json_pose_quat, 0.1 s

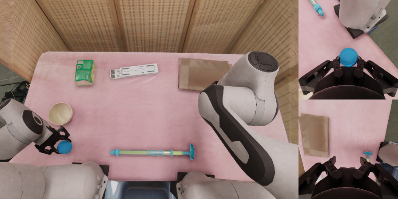R 327 -260 224, 0 0 -100, -100 -8 0, 85. L 127 396 32, -30 -32 -90, -83 55 8, 52. Camera 81 -10 878, 36 1 -93, 8 -100 2
{"right": {"position": [0.327, -0.260, 0.224], "rotation": [0.000, -0.734, 0.679, 0.000], "gripper": 0.085}, "left": {"position": [0.127, 0.396, 0.032], "rotation": [0.212, 0.471, -0.853, 0.067], "gripper": 0.052}}

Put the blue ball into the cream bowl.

{"right": {"rotation": [0.001, -0.734, 0.679, 0.000]}, "left": {"position": [0.130, 0.393, 0.081], "rotation": [0.209, 0.474, -0.853, 0.068], "gripper": 0.011}}
